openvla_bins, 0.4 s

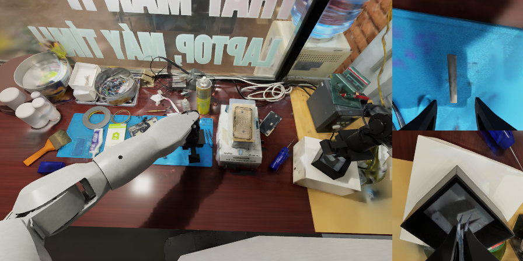R 489 84 671, 0 47 88, -9 -88 47, 7. L -15 71 854, 2 48 88, -99 10 -4, 40. Base. Head -12 62. Camera 818, 0 -47 -88

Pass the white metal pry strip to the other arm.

130 133 134 126 128 127 0 127 126 131 129 127 126 117 128 128 128 128 128
